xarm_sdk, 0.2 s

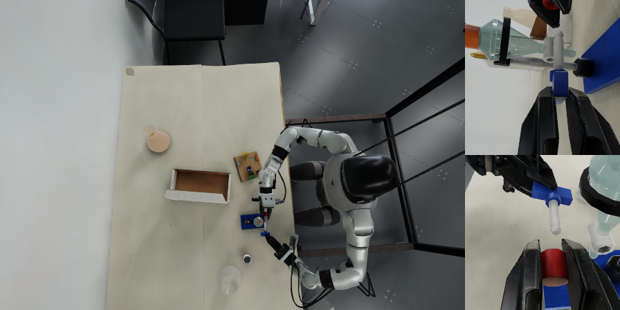R 282 88 82, 9 93 -35, 100 -9 2, 15. L 285 163 81, 62 -76 -18, -24 3 -97, 8. Camera 417 89 1143, -2 -25 -97, -100 10 0
right.set_servo_cartesian([281.8, 88.1, 82.3, 177.0, -69.2, 87.9])
right.set_gripper_position(156)
left.set_servo_cartesian([285.1, 163.0, 81.1, -100.5, -9.6, -139.1])
left.set_gripper_position(86)

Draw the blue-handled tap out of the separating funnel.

right.set_servo_cartesian([280.5, 87.4, 80.4, 178.3, -69.2, 86.5])
right.set_gripper_position(92)
left.set_servo_cartesian([281.2, 155.3, 84.3, -99.9, -9.8, -139.1])
left.set_gripper_position(18)
